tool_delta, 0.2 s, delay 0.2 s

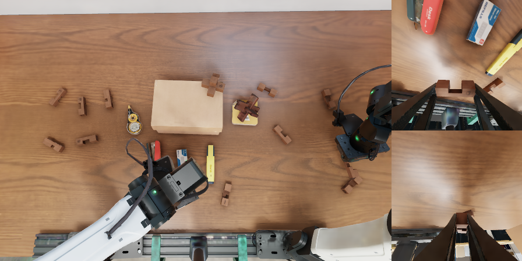R 424 648 86, 15 95 -28, 98 -9 19, 18. L -51 647 -15, 14 99 2, 89 -13 43, 61. Camera 705, -1 97 25, 100 1 0

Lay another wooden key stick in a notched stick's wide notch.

R527532465472521528482 L500500500500500500460
